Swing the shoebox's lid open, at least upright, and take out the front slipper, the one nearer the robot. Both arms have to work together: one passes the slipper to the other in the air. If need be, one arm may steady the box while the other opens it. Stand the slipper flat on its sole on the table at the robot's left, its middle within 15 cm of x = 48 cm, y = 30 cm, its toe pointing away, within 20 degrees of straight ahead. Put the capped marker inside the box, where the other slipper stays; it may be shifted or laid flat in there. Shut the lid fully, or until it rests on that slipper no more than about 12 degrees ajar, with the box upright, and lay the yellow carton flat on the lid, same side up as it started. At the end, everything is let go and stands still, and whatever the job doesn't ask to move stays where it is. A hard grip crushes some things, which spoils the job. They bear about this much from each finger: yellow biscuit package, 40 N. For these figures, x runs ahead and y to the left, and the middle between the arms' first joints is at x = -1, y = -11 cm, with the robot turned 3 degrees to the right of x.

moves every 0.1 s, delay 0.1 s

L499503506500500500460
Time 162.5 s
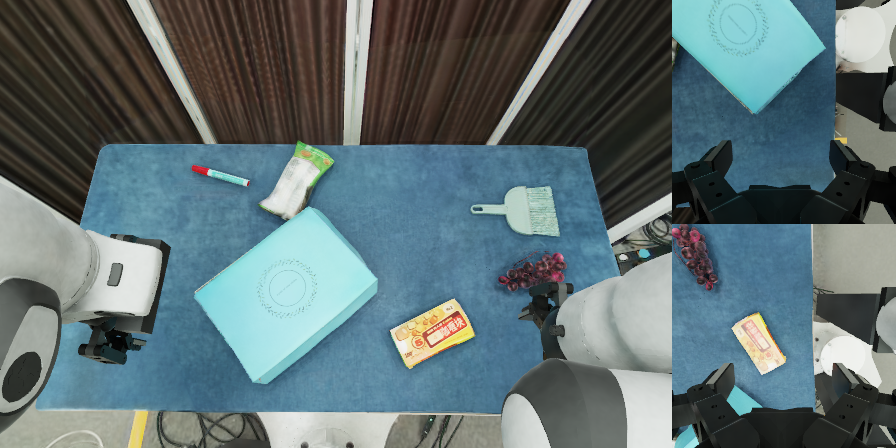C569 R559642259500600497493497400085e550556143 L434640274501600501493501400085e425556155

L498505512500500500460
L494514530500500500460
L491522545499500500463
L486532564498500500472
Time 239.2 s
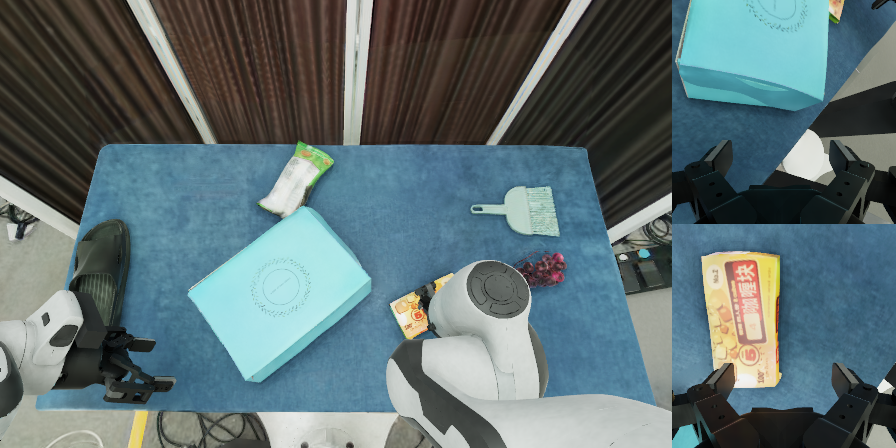C569 R543701274501600499542499409085e550551202 L428676258558581500562456435084e433549174

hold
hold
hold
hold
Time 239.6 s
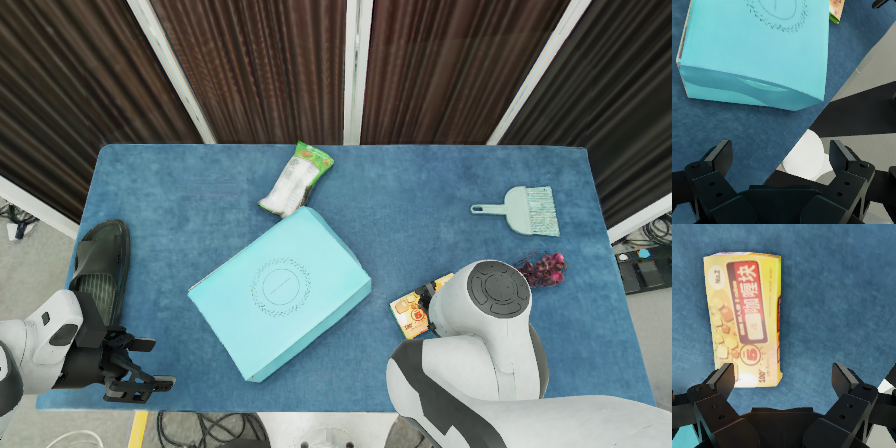C569 R543701274500600499542499409085e550551201 L428676258558581500562456435084e433549174

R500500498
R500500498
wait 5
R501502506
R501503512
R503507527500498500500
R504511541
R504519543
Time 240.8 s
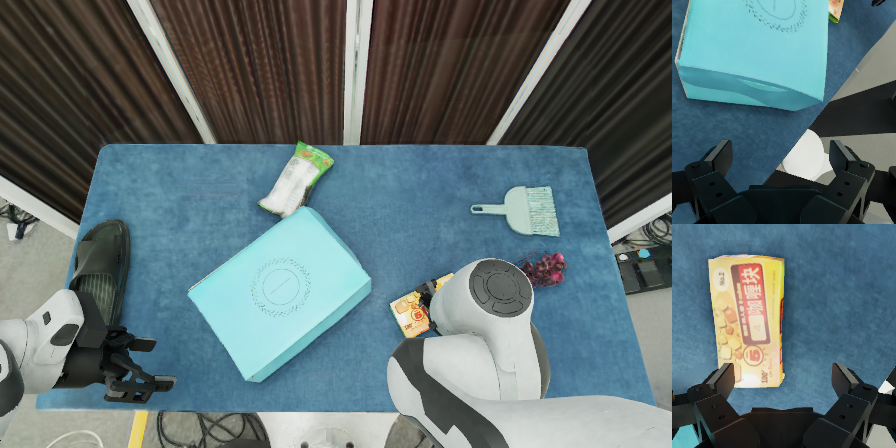C569 R543700277500600500543500410085e550551202 L428676258558581500562456435084e433549174

R503527540
R501533528
R499534519
R498527513
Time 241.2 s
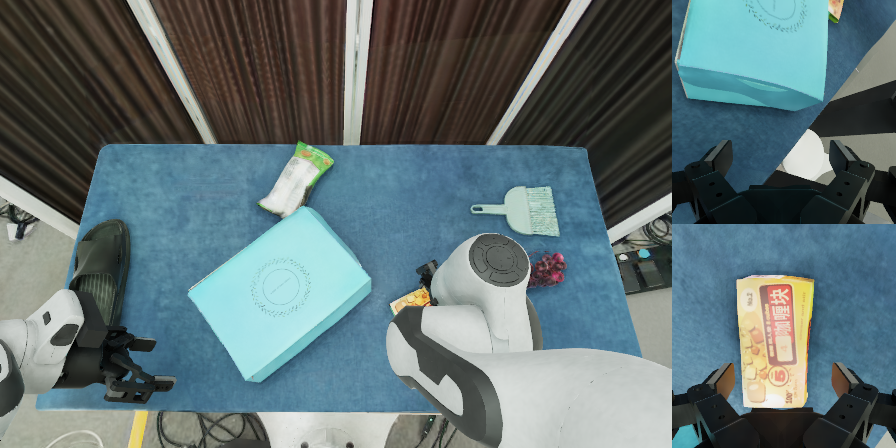C569 R544704285500600500544500410085e548554211 L428676258558581500562456435084e433549174

R498520510
R499513509
R499508509
R499507509
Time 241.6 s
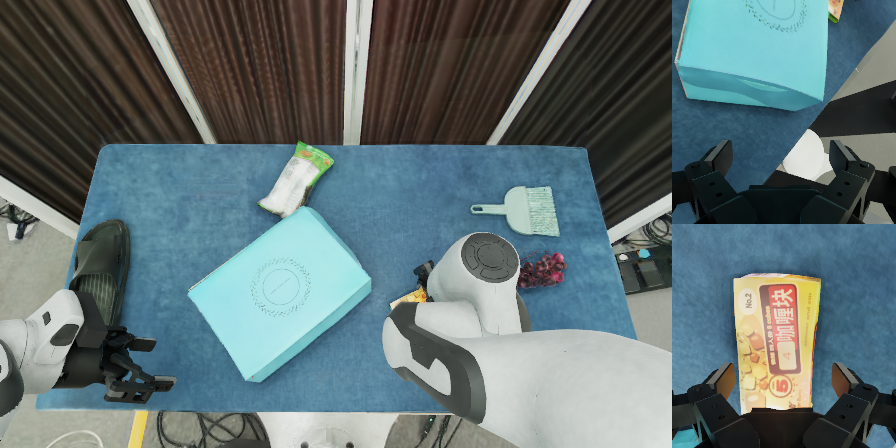C569 R544708286501600499544499410085e547556215 L428676258558581500562456435084e433549174

R499507509
R499507508
R499506505
R499505503
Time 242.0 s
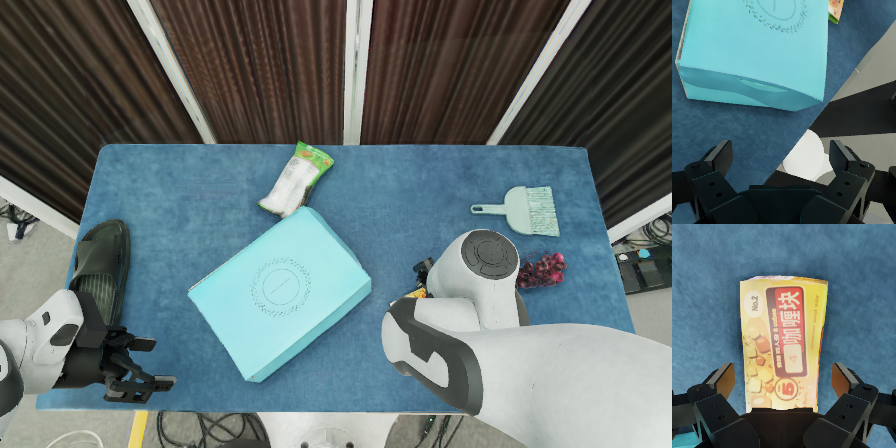C569 R544709288500600499544499410085e547557217 L428676258558581500562456435084e433549174

R500502501
hold
R500498499
R500497499
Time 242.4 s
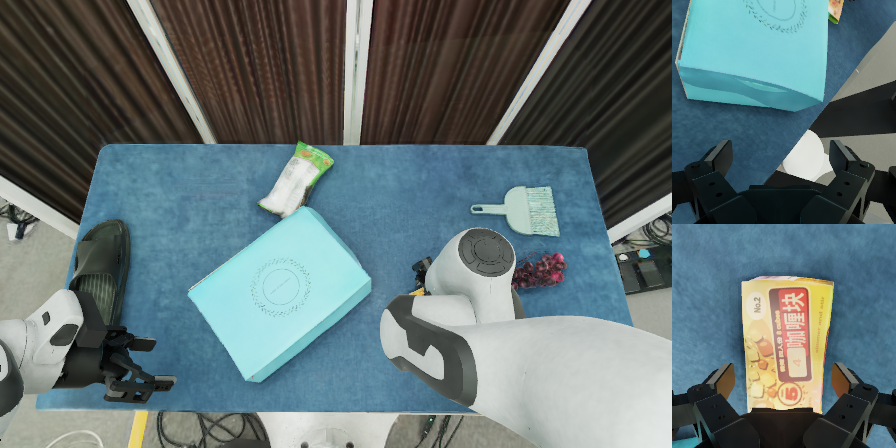C569 R544710288500600499544499410085e547558218 L428676258558581500562456435084e433549174

R500497499
R500497499
R500497499
R500497499
R500497499
R500498499
R500498499
R500499498
R500499498
R500500497
R500500497
R500500497
R500500498
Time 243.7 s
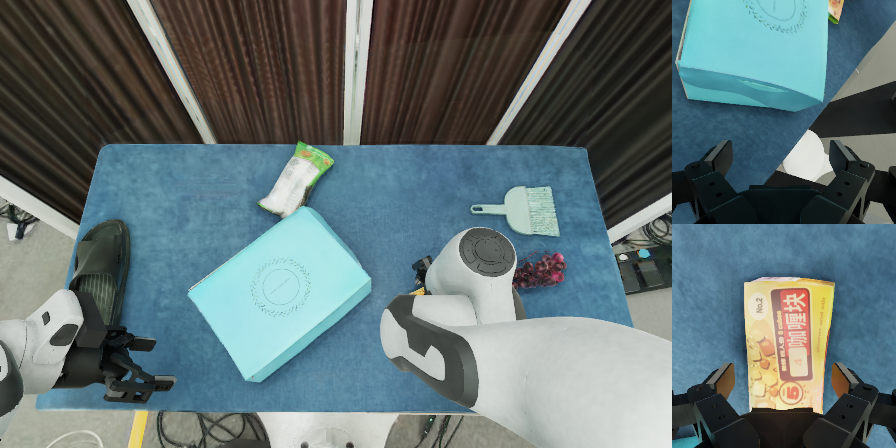C569 R544709288500600499544499410085e547557218 L428676258558581500562456435084e433549174

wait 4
R500504500
R500508499
R500513499
R500517500
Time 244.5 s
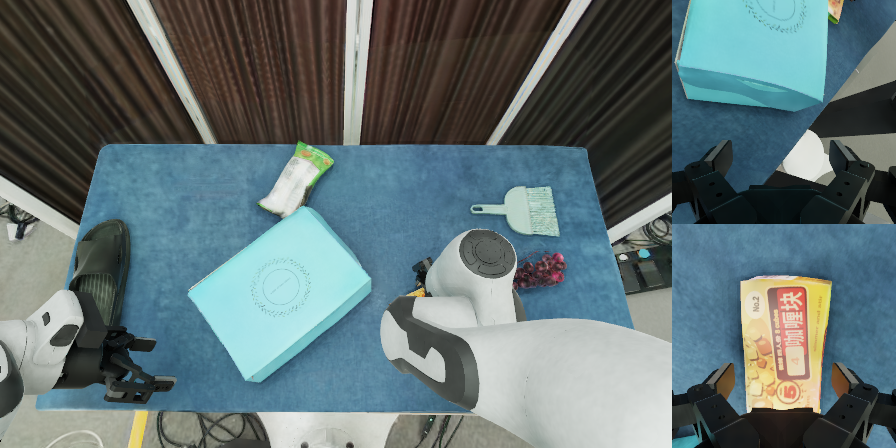C569 R544710287500600499544499410085e547557218 L428676258558581500562456435084e433549174

R501520502
R501522504
R501519504
R501515505
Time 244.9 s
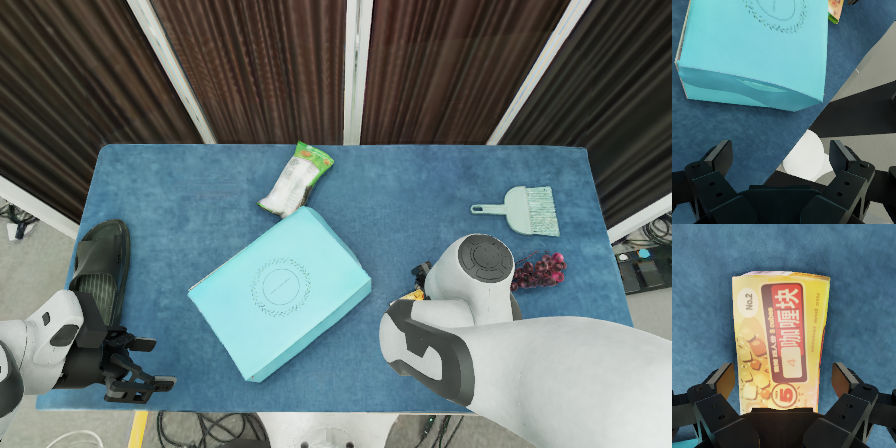C569 R544712286500600499544499410085e547558220 L428676258558581500562456435084e433549174

R500512506
R500509507
R500508507
R500508507
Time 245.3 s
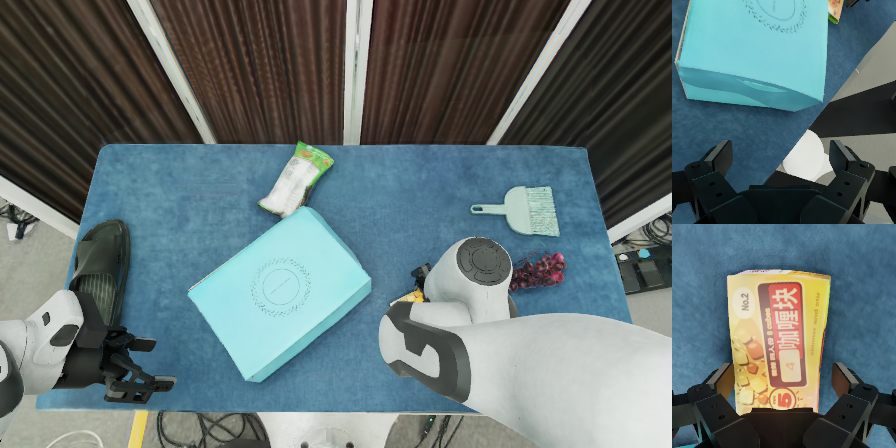C569 R544714286500600499544499410085e546559221 L428676258558581500562456435084e433549174

R500506506
R500504504
R500502502
hold
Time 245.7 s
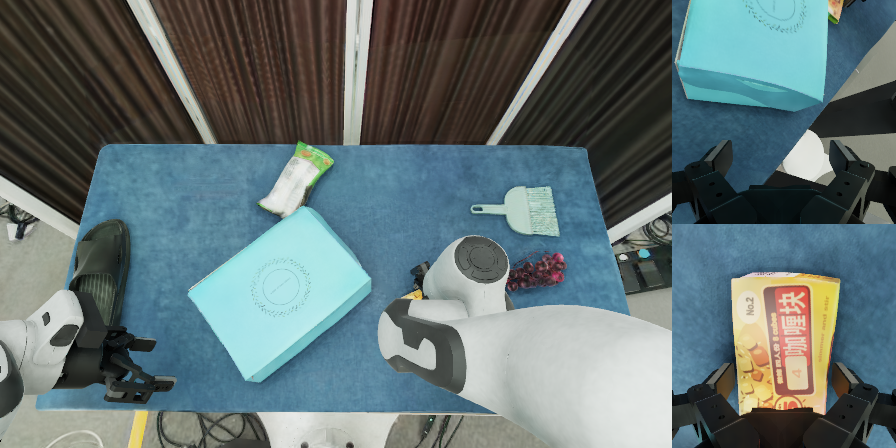C569 R544716288500600499544499410085e546561224 L428676258558581500562456435084e433549174

hold
R500498499
R500498499
R500498499
R500498499
R500498499
R500498499
R500498499
R500498499500499500460
R500498499500499500460
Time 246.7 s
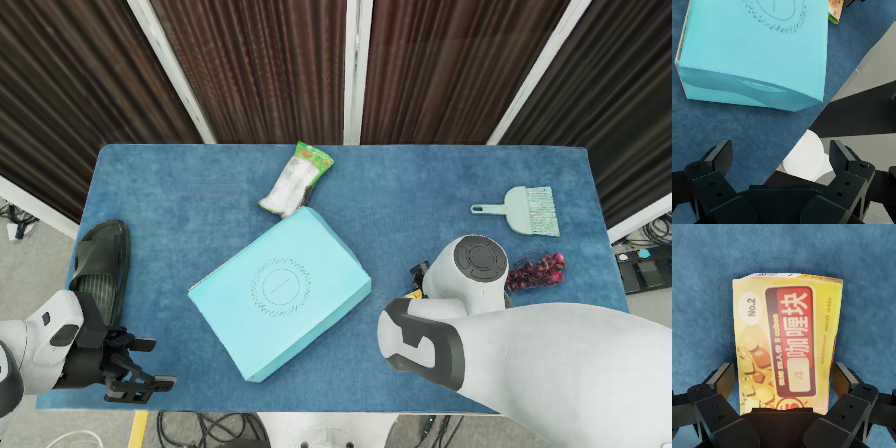C569 R544716288500600499544499410083e546561224 L428676258558581500562456435084e433549174

R500498499500499500460
R500499498500500500460
R500500497500500500460
R500500498500500500460
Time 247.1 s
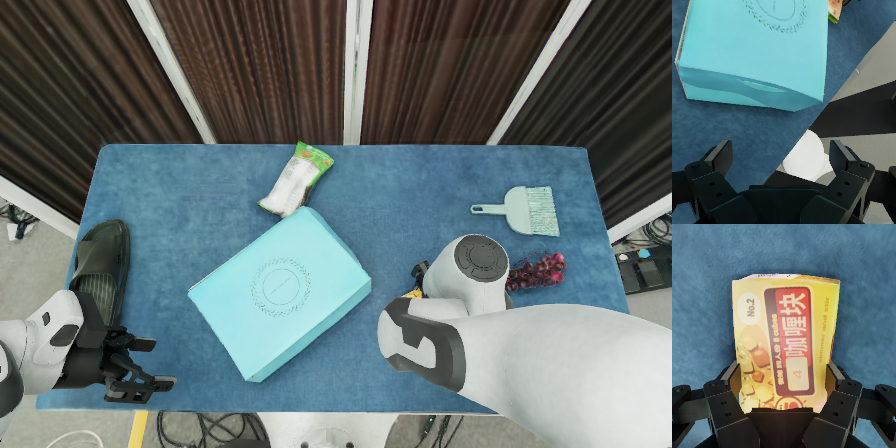C569 R544716288500600499545499411068e546561224 L428676258558581500562456435084e433549174

R500493498500500500460
R500487498
R500467498
R500449498
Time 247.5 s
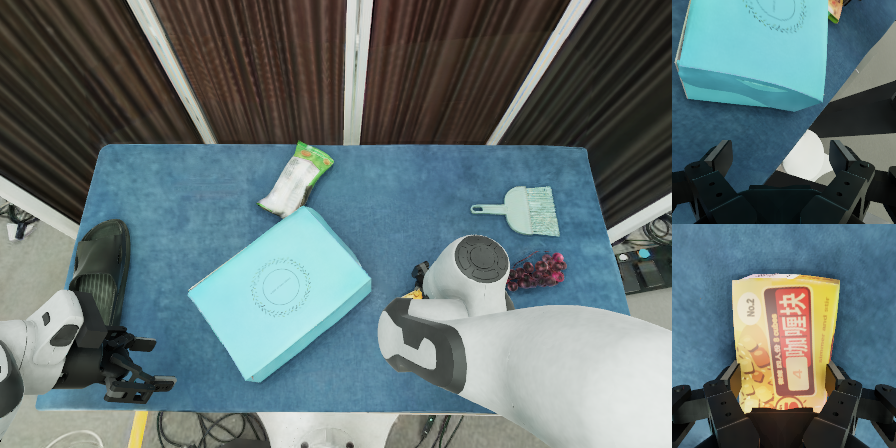C569 R544715288500600500545500411068e547560222 L428676258558581500562456435084e433549174

R501426498
R502410497
R492409495
R483415493
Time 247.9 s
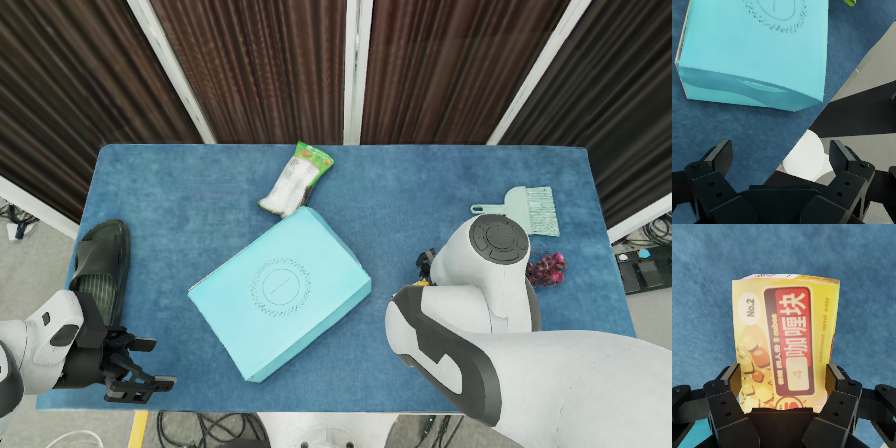C569 R544697290499600499546500411068e549553209 L428676258558581500562456435084e433549174

R461439493500498499490
R443461495499495498490
R426481498499494497490
R416494502498494497490
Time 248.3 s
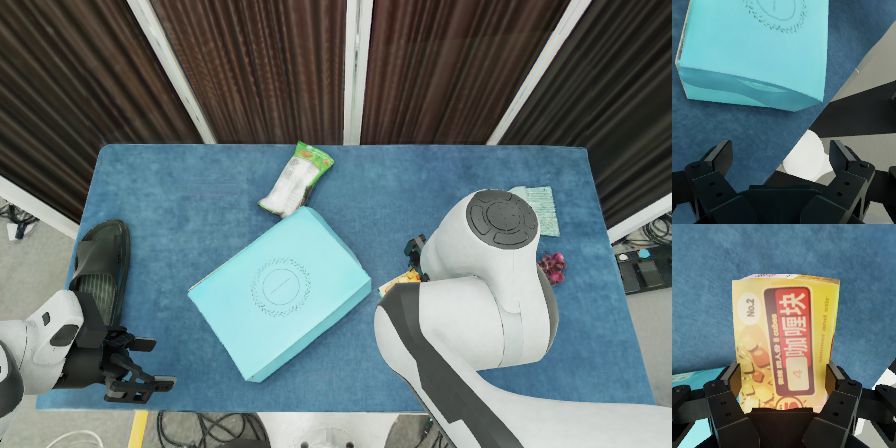C569 R529677288498600501550502413068e550549193 L428676258558581500562456435084e433549174

R413500505498494497490
R413503509498494497490
R413504512498494497490
R413505513498494497490
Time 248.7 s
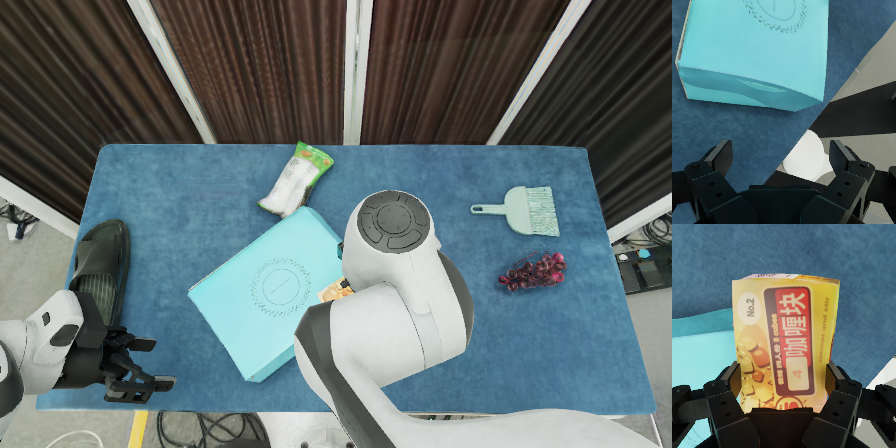C569 R505676288498600502557502418068e546549195 L428676258558581500562456435084e433549174

R419505514498495497490
R425506515498495497490
R443509515498497497490
R458512514498498496490
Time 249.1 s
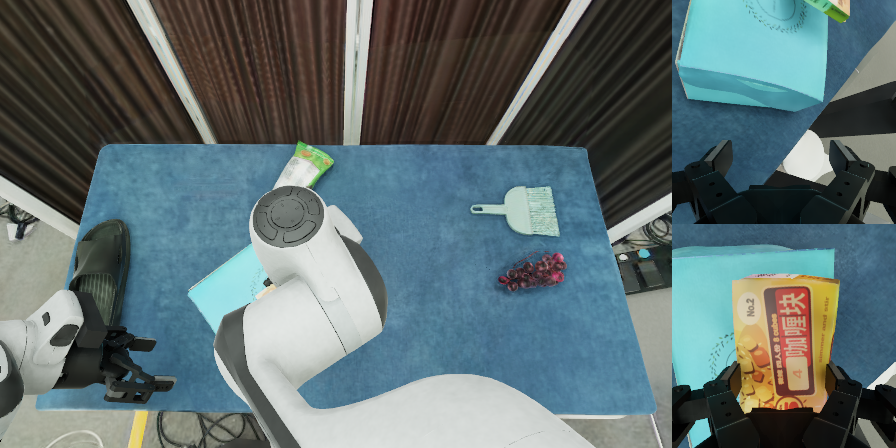C569 R481676289497600501563502422068e539552203 L428676258558581500562456435084e433549174

R473516513499500496490
R481519511499501496490
R487521510500501496490
R489523509500501497490
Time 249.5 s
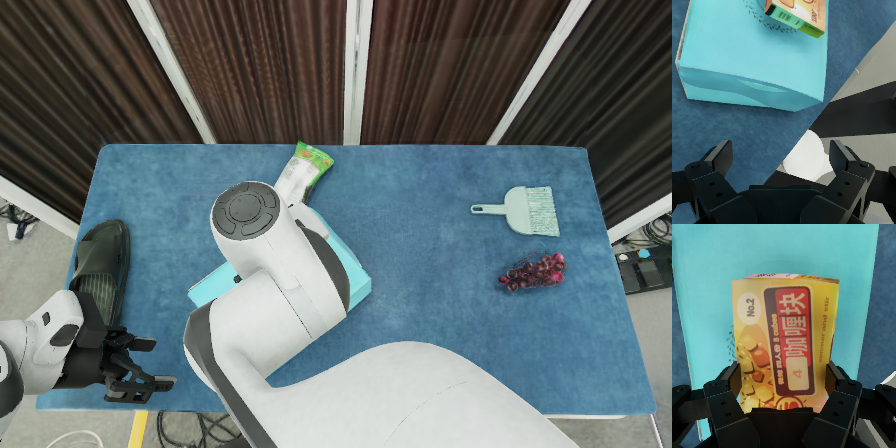C569 R472680290498600499565501424068e534556209 L428676258558581500562456435084e433549174

R490522509501501497490
R490521509501502498490
R492515509502502498490
R493509509502502498490
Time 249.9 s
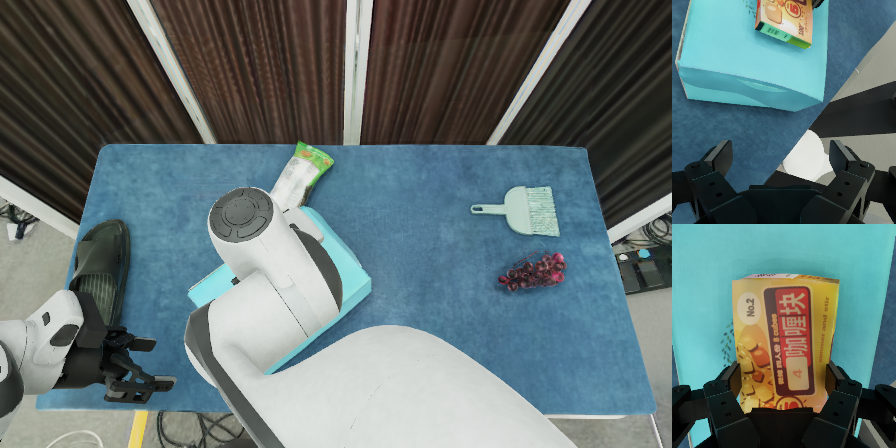C569 R471686290499600498565499424068e532558213 L428676258558581500562456435084e433549174

R494505509502501498490
R494502509502501498490
R495502509502501498490
R495502508502501498490
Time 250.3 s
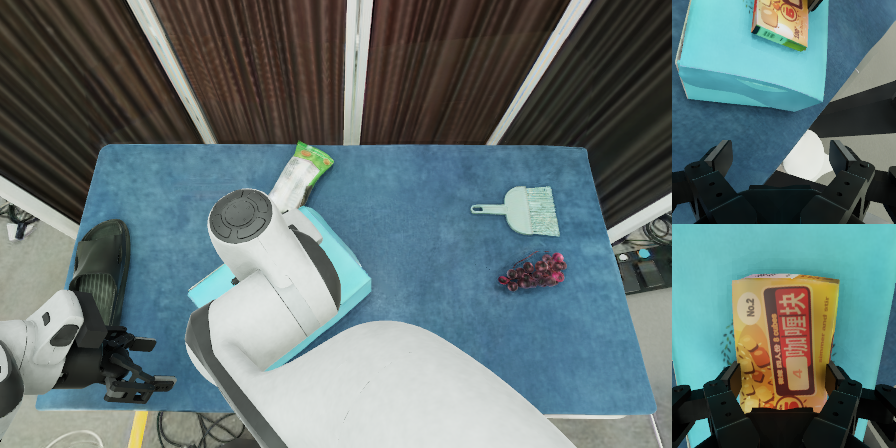C569 R470687291499600498565499424068e531558214 L428676258558581500562456435084e433549174

R496503507
R497503505
R500502503
R501501502
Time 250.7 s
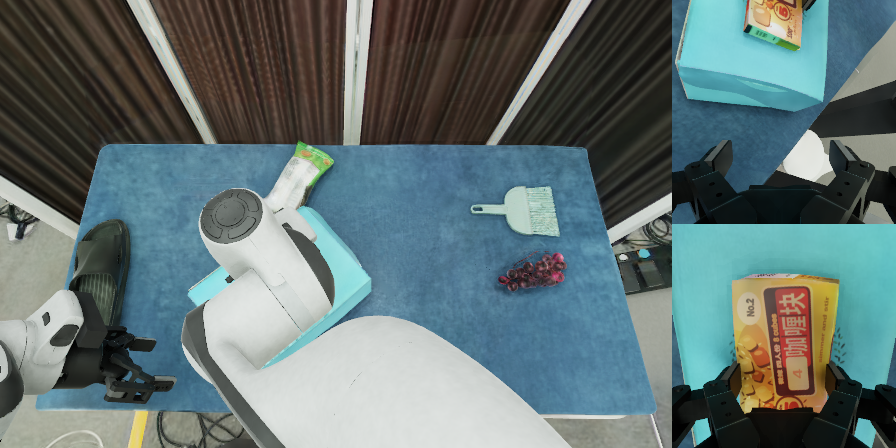C569 R469688292500600499564499423068e530559215 L428676258558581500562456435084e433549174

R502500501
R502499500
R501498499
R501498498
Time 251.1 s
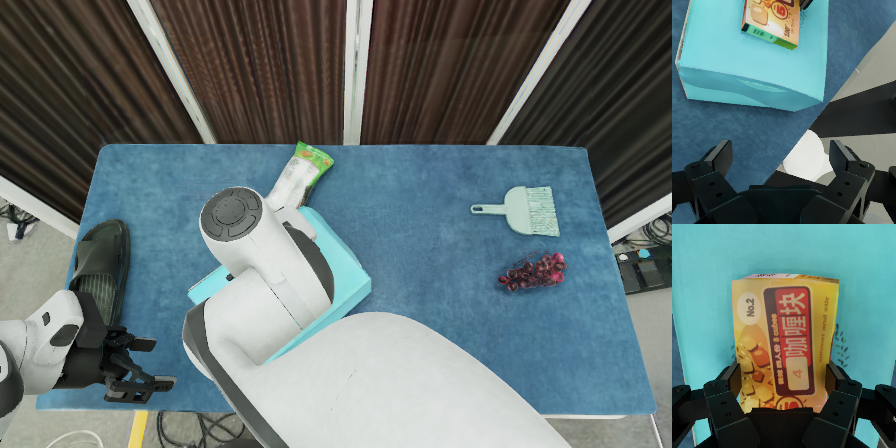C569 R469688293501600499564499423068e530560216 L428676258558581500562456435084e433549174

R500498498
R501498498
R501498498
R501498499
R501498499
R501498499500500500516
R501498499500500500516
R501498499500500500517
R501498499500500500511
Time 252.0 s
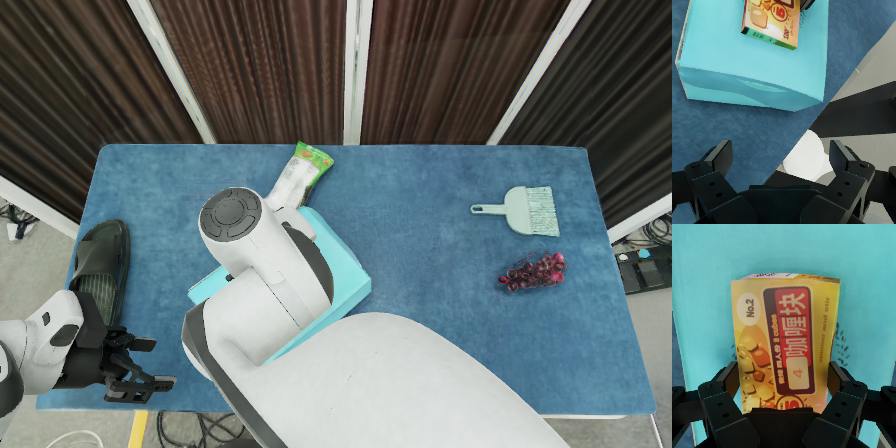C569 R469688293501600500564499423083e530560216 L428676258558581500562456435084e433549174

R502493498
R502488498
R504471498
R505455498
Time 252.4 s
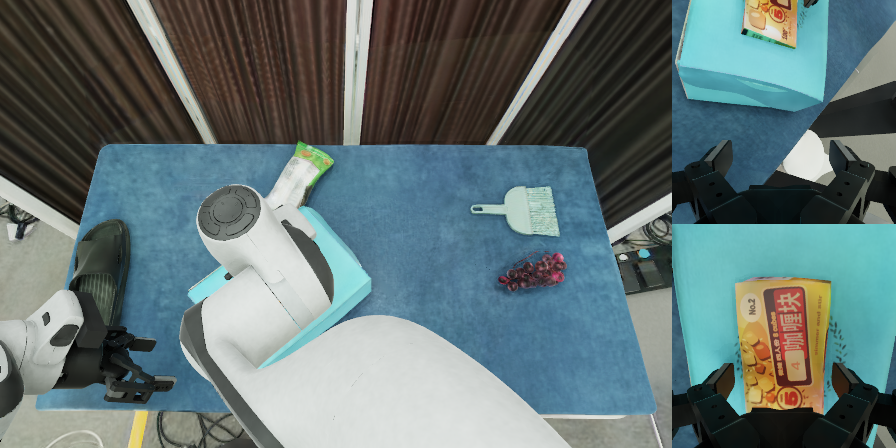C569 R469686293501600500564500423085e531559214 L428676258558581500562456435084e433549174

R522443498
R538436497
R550442496
R555452493
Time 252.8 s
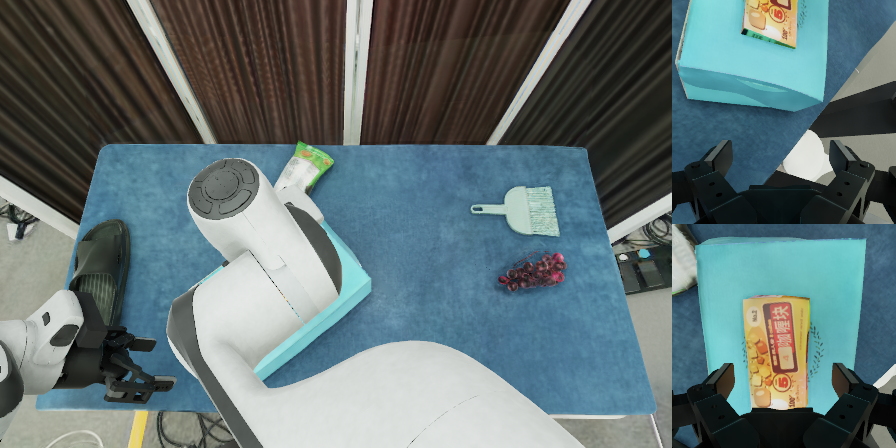C569 R475669294503600501563499423085e536554206 L428676258558581500562456435084e433549174

R545469490498499502500
R533483489498499502500
R516495489498499503500
R506503490498499503500
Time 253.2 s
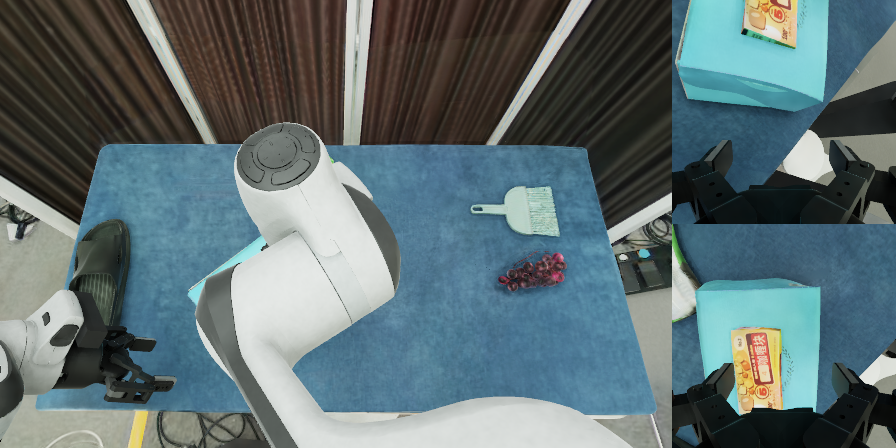C569 R488657294503600501563499422085e543550197 L428676258558581500562456435084e433549174

R500506492498498503500
R499507494498498502500
R498506495498499502500
R498505496498499503500
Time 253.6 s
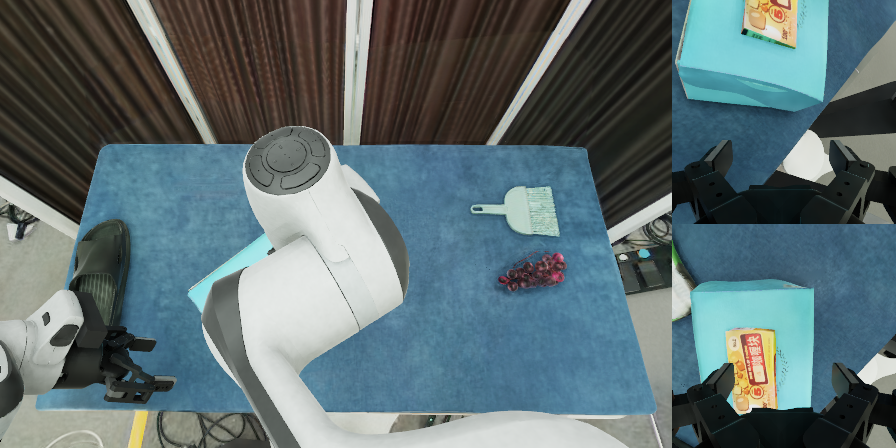C569 R490657292503600501563499422085e544550195 L428676258558581500562456435084e433549174

R498504497
R499503499
hold
hold
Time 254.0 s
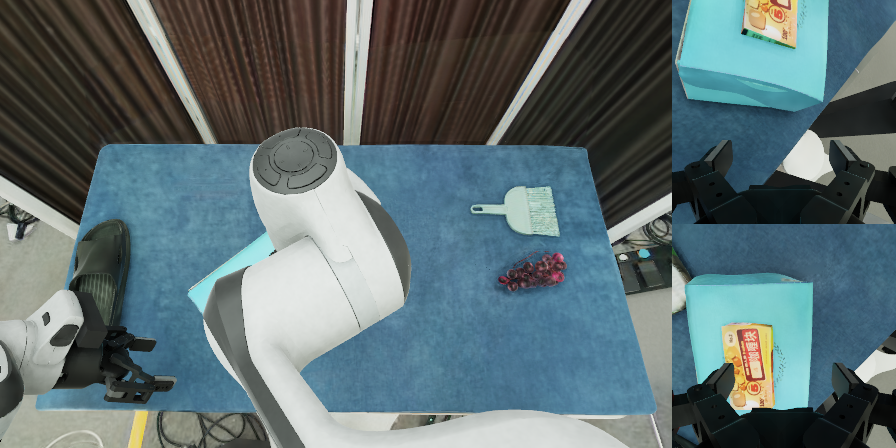C569 R489658291501600499564499423085e544550195 L428676258558581500562456435084e433549174

R499500502
hold
hold
hold
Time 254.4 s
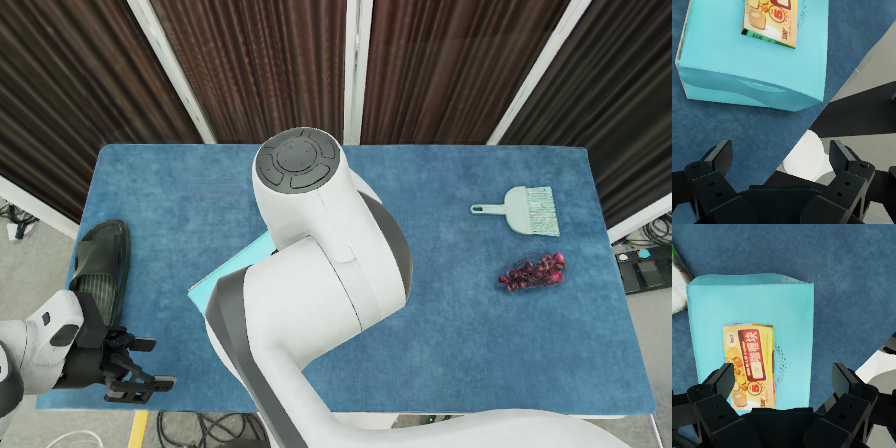C569 R489658292500600499564499423085e544550195 L428676258558581500562456435084e433549174

hold
hold
hold
hold
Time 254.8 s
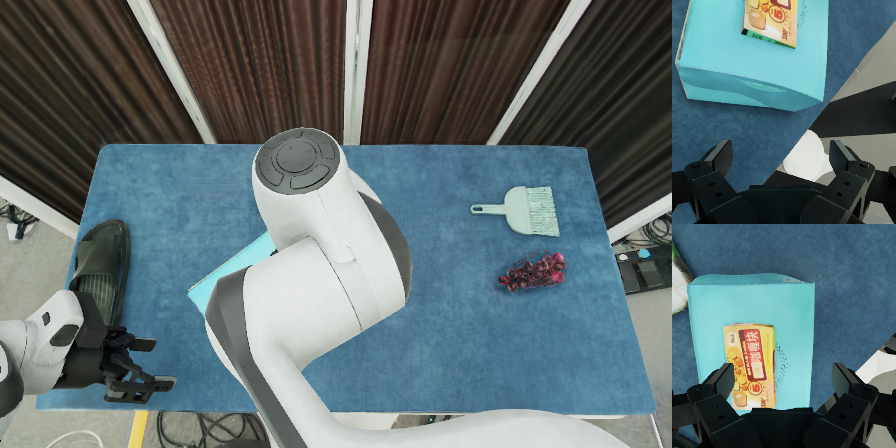C569 R489658292500600499564500423085e544550195 L428676258558581500562456435084e433549174

hold
hold
hold
hold
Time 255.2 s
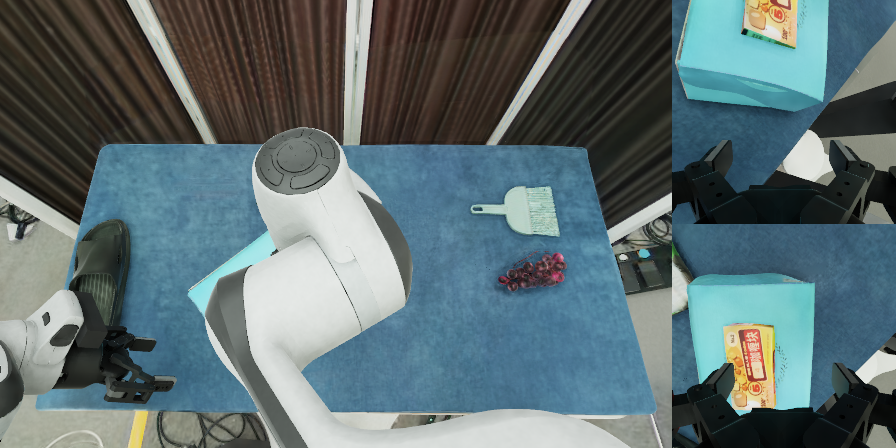C569 R489658292500600499564500423085e544550195 L428676258558581500562456435084e433549174

hold
hold
hold
hold
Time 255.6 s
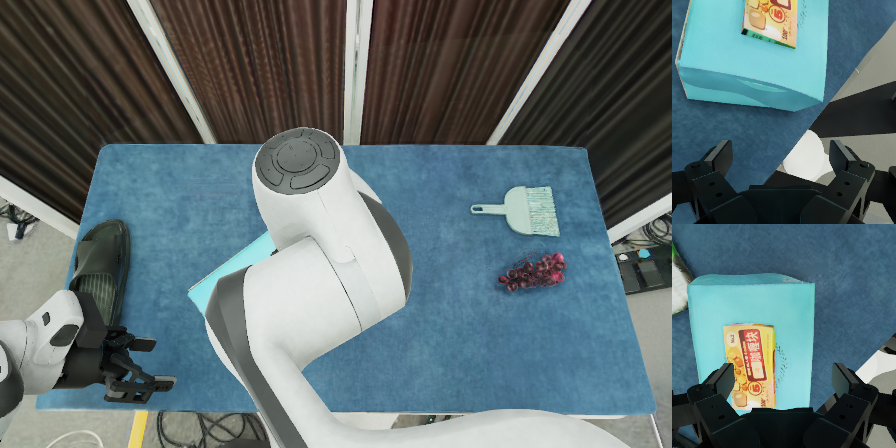C569 R489658292500600499564500423085e544550195 L428676258558581500562456435084e433549174

done
